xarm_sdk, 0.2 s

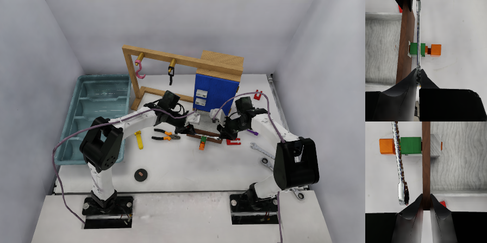R 284 -188 91, 17 61 -78, 96 -27 0, 10. L 286 -57 123, -16 -84 -52, -97 22 -6, 7. Camera -167 10 942, 53 -2 -85, -2 -100 1
right.set_servo_cartesian([283.5, -188.0, 90.7, -179.7, -39.0, 73.9])
right.set_gripper_position(89)
left.set_servo_cartesian([286.1, -57.0, 123.0, -173.9, -58.5, -107.9])
left.set_gripper_position(62)

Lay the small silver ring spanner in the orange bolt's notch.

right.set_servo_cartesian([283.4, -187.9, 90.8, -179.7, -38.9, 73.9])
right.set_gripper_position(0)
left.set_servo_cartesian([276.3, -50.3, 113.4, -177.2, -59.9, -108.0])
left.set_gripper_position(0)
